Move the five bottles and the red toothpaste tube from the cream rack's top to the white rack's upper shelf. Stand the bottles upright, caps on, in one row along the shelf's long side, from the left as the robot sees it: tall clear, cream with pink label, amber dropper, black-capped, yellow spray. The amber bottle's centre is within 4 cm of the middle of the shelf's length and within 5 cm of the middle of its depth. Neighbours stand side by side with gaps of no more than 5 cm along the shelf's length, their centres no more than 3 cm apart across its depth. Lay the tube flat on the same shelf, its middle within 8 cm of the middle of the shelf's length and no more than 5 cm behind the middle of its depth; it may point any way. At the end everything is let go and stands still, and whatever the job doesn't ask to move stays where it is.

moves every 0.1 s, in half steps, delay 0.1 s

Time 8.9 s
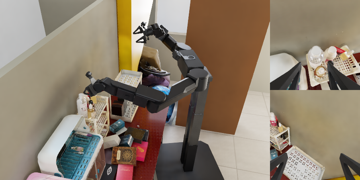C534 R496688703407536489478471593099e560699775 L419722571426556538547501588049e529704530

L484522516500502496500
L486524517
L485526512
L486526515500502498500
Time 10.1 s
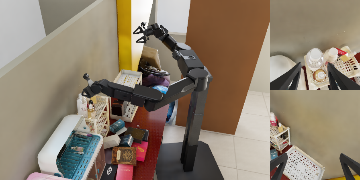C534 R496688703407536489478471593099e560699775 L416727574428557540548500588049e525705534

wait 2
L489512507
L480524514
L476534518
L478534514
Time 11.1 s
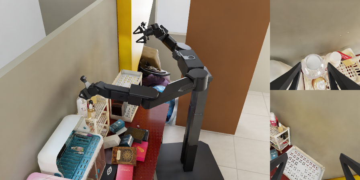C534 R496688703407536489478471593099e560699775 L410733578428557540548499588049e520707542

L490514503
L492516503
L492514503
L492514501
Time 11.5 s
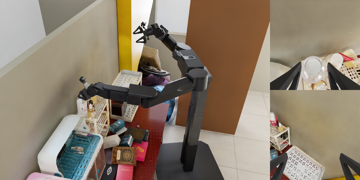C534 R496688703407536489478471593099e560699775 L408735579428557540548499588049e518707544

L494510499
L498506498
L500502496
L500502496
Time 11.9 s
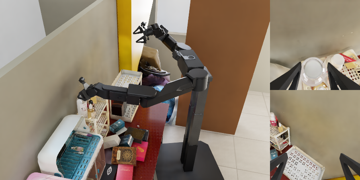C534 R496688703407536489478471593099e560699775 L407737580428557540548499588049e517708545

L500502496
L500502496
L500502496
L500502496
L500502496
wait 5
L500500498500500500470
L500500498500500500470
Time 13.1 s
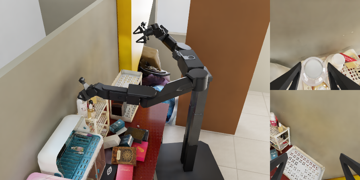C534 R496688703407536489478471593099e560699775 L407737580428557540548500588043e517708545

L500500498500500500484
L500500500500500500490
L500500502500500500490
L500500500500500500490
L500486502
L498474502
L493450505
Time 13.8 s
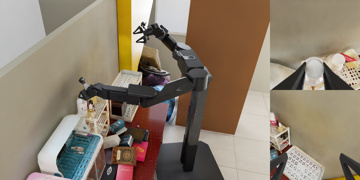C534 R496688703407536489478471593099e560699775 L407737580428557540548499588031e517707546

L489434509
L487416513
L489402513503500506490
L493372511505502509490
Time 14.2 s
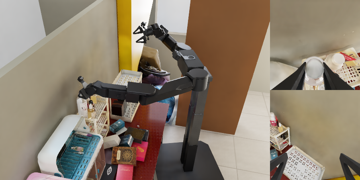C534 R496688703407536489478471593099e560699775 L407734579431562538548500588031e516704549

L493352511505504509490
L496330518505506511490
L500320522505508511490
L510332539507512511490
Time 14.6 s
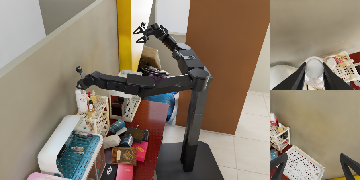C534 R496688703407536489478471593099e560699775 L407715580433562541552500586031e515694554

L515348546507508509490
L530390557505510507490
L536418564505508507490
L543440571501520510490
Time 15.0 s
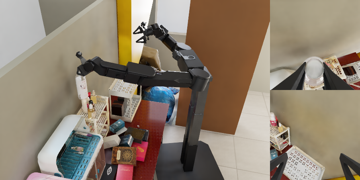C534 R496688703407536489478471593099e560699775 L410695588434561544554498584031e516683561

L541468569501518508490
L543484573504516504490
L552494580504518504490
L540488560503514506490
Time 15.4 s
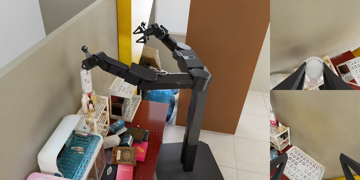C534 R496688703407536489478471593099e560699775 L416693599437560549560499580031e518686554

L542488561503516508490
L542490561503514506490
L549498569502518504490
L540492556504514504490
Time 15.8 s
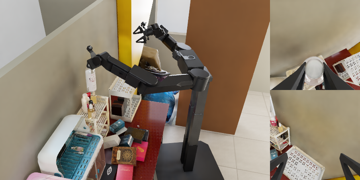C534 R496688703407536489478471593099e560699775 L422697609440560553566500576031e518690551

L538496556504514504490
L540500560504514504490
L545502567504516504490
L539494554504514504490
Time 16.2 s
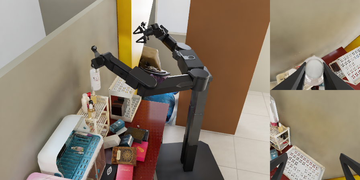C534 R496688703407536489478471593099e560699775 L427702620444560557570499571031e517694550

L538496556504514504490
L540500564504514504490
L546506579502516504490
L538502564502514504490
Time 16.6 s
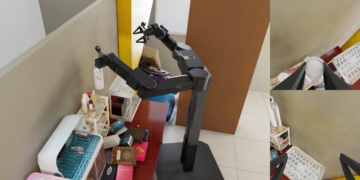C534 R496688703407536489478471593099e560699775 L432705627446559560574499567031e516697551

L541506573502516504490
L542506581502516504490
L547510589502518504490
L540502575502516504490
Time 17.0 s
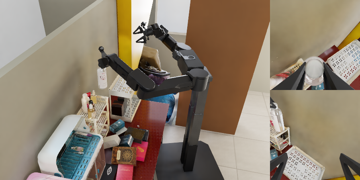C534 R496688703407536489478471593099e560699775 L436710635450559563577498564031e515699552

L541504571502516504490
L539506568502514504490
L544512581502514504490
L542504575502514504490
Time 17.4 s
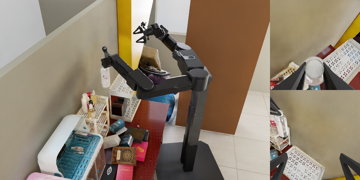C534 R496688703407536489478471593099e560699775 L441715647454559566581498558031e513702556

L547508573502516504490
L543510569502514504490
L544514575502514502490
L541506569502514502490
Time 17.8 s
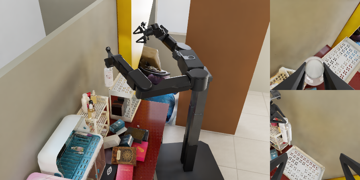C534 R496688703407536489478471593099e560699775 L446721658457559569584499554031e511705561

L543510569502514504490
L541514567502512504490
L547522571502512502490
L544514563502512502490
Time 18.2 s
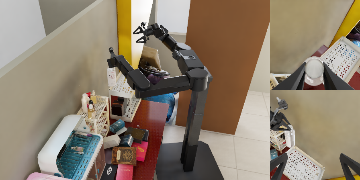C534 R496688703407536489478471593099e560699775 L450725666460559570586499550031e509707566

L541522555504512502490
L530524543504508504490
L528526539502506502490
L532524540502508502490
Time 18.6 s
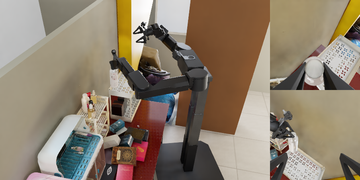C534 R496688703407536489478471593099e560699775 L454733674462559572588499547031e508712570

L532508538504508504490
L525502529504508502490
L522500524504508502490
L516498520504504504490
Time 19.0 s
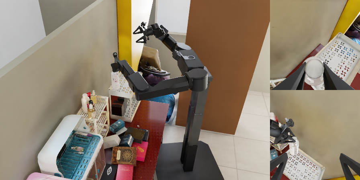C534 R496688703407536489478471593099e560699775 L456741677463559572589499546031e508716572

L514498520
L518496520502506502490
L520494522502506502490
L518494522504506502490
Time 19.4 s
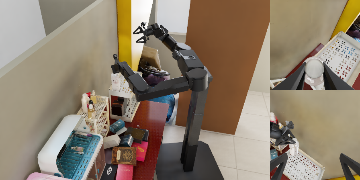C534 R496688703407536489478471593099e560699775 L456744677463559571588499547031e508718573

L518492522504506502490
L514486518504506502490
L514480518504506504490
L512478517504504504490
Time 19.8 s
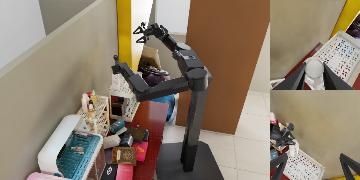C534 R496688703407536489478471593099e560699775 L457746678464559572589499546031e508719573

L510478515
L512478517
L514482516
L511484513
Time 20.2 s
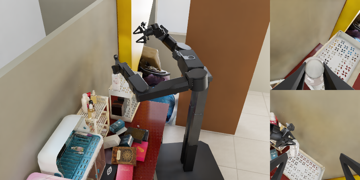C534 R496688703407536489478471593099e560699775 L457746679464559573589499545031e508719573

L505488507
L498492500
L498494498
L498494498
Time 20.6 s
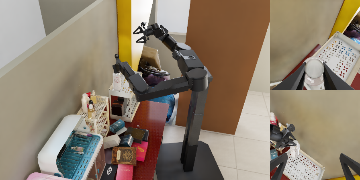C534 R496688703407536489478471593099e560699775 L459745680465558574590499544031e507719574

L498496498
L498496498
L498496498
L496496498
L498496498
L496498498
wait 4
L498506496
L497514492
L499520492
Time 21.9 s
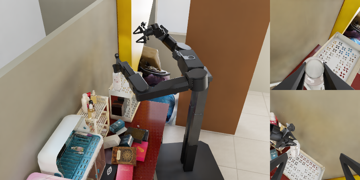C534 R496688703407536489478471593099e560699775 L459744680464557574590499544031e507718574

L501528490
L501534488
L499540486
L501534488
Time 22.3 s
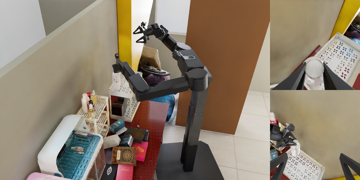C534 R496688703407536489478471593099e560699775 L458744680463556574590501544031e508718573

L501538488499498494490
L501538488
L501536488
L501538488
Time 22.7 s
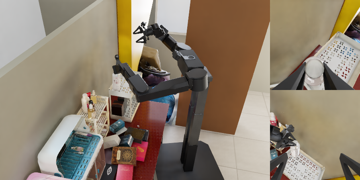C534 R496688703407536489478471593099e560699775 L458746680464556574590500544031e508720573

L501538490
L501534490
L501532490
L501526490
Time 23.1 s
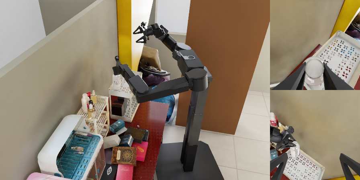C534 R496688703407536489478471593099e560699775 L458748679464556574590500544031e508721573

L499524490
L501520492
L501520494
L501518494
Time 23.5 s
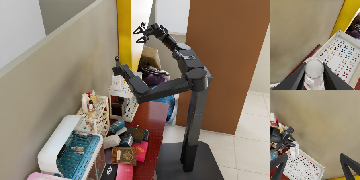C534 R496688703407536489478471593099e560699775 L458749679464556574590500544031e508721572

L500514496
L500514496
L500512496
L500504498498500498517
L500498498498500498517
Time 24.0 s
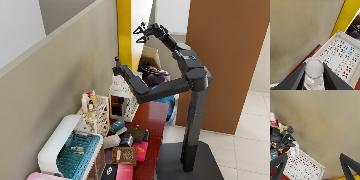C534 R496688703407536489478471593099e560699775 L458749679464556575590499544033e508722572

L500496498498500500512
L500490502
L502490504
L501488506
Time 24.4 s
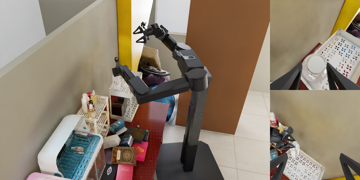C534 R496688703407536489478471593099e560699775 L458750678464557574590499544046e508722572

L502488504
L501488506
L502488504
L502492504
L502492504
L502494504
L502494504
L502494504
L502494504
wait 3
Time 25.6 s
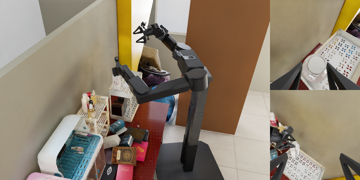C534 R496688703407536489478471593099e560699775 L458750678464557574590500544046e508721572

L505484490
L510468479
R493504491500500500460 L516452461502496500500
R484510482500498498460 L510444439504490502500
R481514474500496498467e479478490 L515448437504490502500
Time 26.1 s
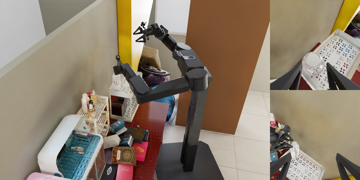C534 R495688703407536490479471593075e560699775 L461744674463558573589500545046e509719568

R472522463500494496488e466472482 L521456438504490502500
R470520459500494496500 L527462438504490502500
R465520450500494496500 L525466430502490502500
R470516463 L518474446502492502500
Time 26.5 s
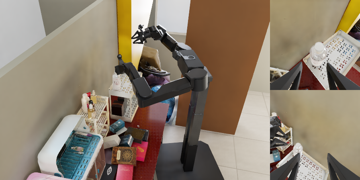C534 R490691697408537487475472593051e553695772 L464737662456557570585500553046e512717556

R466526460499494494500 L516476447504492502500
R458528457497494494500e455484471 L520480440504488502500
R451536447499494490500e443480464 L520480424504486502500
R466528460503496492500 L514486439502490500500
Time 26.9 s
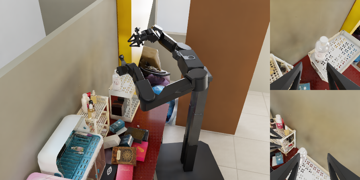C534 R484696689410539483471474592051e544693767 L467732651450555567581501559046e517716547

R466514458498494498500 L516488443502488500500
R460522458496494496500 L518486440502486500500
R451534447499492490500 L522482424502486502500
R464530458501494492500 L512486439504488502500
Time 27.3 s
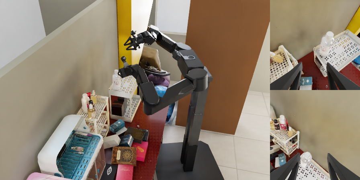C534 R477698680411540478467475591051e536692761 L470729639443554563575501566046e522716538

R464528462499496492500 L514486443504488502500
R458532455499494492500 L516488439502486502500
R451538445497492490500 L516484423502482502500
R464530458499494492500 L510490439502486500500
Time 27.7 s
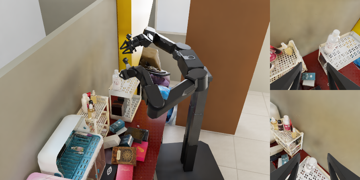C534 R470702672413543474462477589051e528693756 L473726628437552558568502573046e529715529

R464528462499496492500 L514486443504488502500
R458528455497494492500 L517486437504486502500
R454536443497490490500 L518484419502482502500
R464528458497494492500 L512492439502486500500
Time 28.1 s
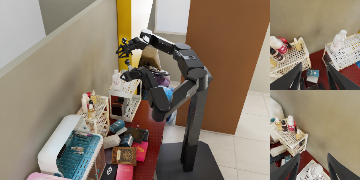C534 R463707663417546469456479587051e521695750 L475723615430549552560502580046e536714522

R464522464497496492500 L514490445502488500500
R460524456497494492500 L516488439504486500500
R453532445497492492500 L516486419504480502500
R464528456497494492500 L513490437502484502500
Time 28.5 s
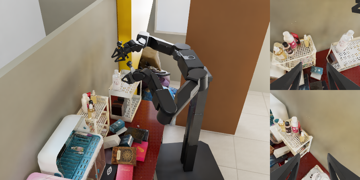C534 R456711655420548464450482585051e515698744 L478719604424547545552502585046e544713515

R464528464497496492500 L514490445502488500500
R458526455497494494500 L516488439502488500500
R453534445495494489500 L517486417502482502500
R466528458497496492500 L513492435502486500500
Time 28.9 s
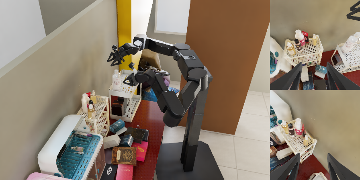C534 R449715646424550459445485582051e510701737 L480716592420545538544502590046e554712509

R464526464497496494500 L514490445502488500500
R458528457497494494500 L515488437502488500500
R451536447497494490500 L518484421502484500500
R464530456497496490500 L513488433502484500500
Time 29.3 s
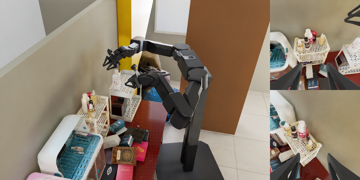C534 R442719638428552454441488580051e506703730 L483713580416544532536501593046e564710505

R462528462497496492500 L514488445502490500500
R456532455497494492500 L516486441502492500500
R449538446497496490500 L517480417502484500500
R466530460497498492500 L509490437504486500500
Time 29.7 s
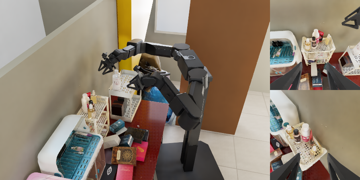C534 R435723629432554450436491576051e502705722 L487709570414543527530501595046e575709501

R466530464497498494500 L500492458504490500500
R458534457499496494500 L498498466502494496500
R451542445497496490500 L499498456502492496500
R468532458497496492500 L496498457502490498500
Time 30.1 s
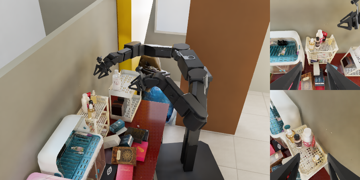C534 R429726623435554447434493575051e499706714 L488707565413542525528501596046e581708500

R465536470499500494500 L495500469502492498500
R463538470499498494500 L494504483
R461542468499500492500 L494502483
R474540463499498492500 L494504483
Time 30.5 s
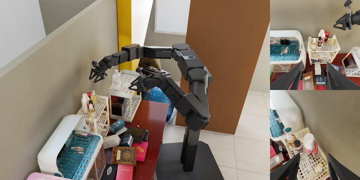C534 R421731614439555443430496572051e497708704 L489706562412542523526501597046e583708499

R480532476 L494502483
R481530488 L495504487
R485530488 L499506492
R490530485 L500506496
